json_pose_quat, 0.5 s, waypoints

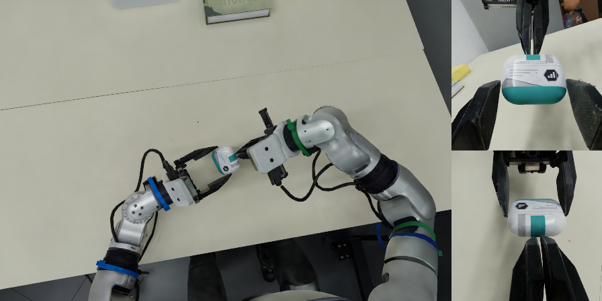R 303 -8 130, 6 74 -67, 89 26 37, 0. L 297 37 113, 30 -95 -1, -89 -28 -37, 53. Camera 157 56 747, 25 -6 -97, -20 -98 0
{"right": {"position": [0.303, -0.008, 0.130], "rotation": [0.191, -0.488, -0.771, -0.361], "gripper": 0.000}, "left": {"position": [0.297, 0.037, 0.113], "rotation": [0.301, 0.483, -0.521, 0.636], "gripper": 0.053}}

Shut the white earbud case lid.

{"right": {"position": [0.304, -0.040, 0.144], "rotation": [0.196, -0.482, -0.772, -0.365], "gripper": 0.040}, "left": {"position": [0.295, 0.035, 0.109], "rotation": [0.302, 0.506, -0.517, 0.621], "gripper": 0.013}}
